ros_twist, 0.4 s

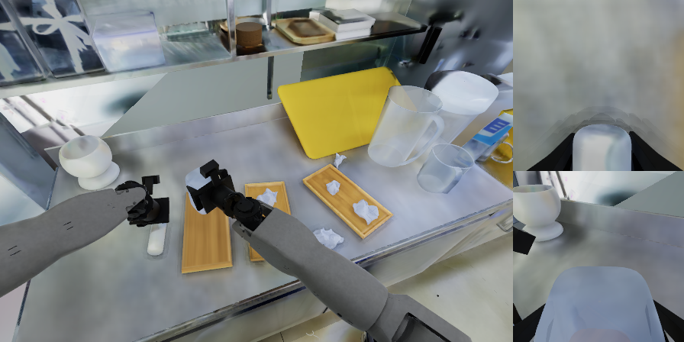R 648 193 122, 73 66 -20, 67 -74 0, 74. L 598 328 23, 37 3 -93, 7 -100 0, 41. Base. Head -4 47. Camera 164 54 683, 68 -3 -74, -5 -100 0

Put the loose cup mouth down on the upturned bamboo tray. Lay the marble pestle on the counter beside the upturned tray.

right_twist: {linear: {x: 0.001, y: 0.000, z: -0.007}, angular: {x: 0.00, y: 0.00, z: 0.00}}
right_gripper: {position: 0.055}
left_twist: {linear: {x: -0.001, y: 0.000, z: -0.005}, angular: {x: 0.00, y: 0.00, z: -0.01}}
left_gripper: {position: 0.000}
cmd_vel: {linear: {x: 0.000, y: 0.000}, angular: {z: 0.000}}
head: {pan: 0.00, tilt: 0.00}
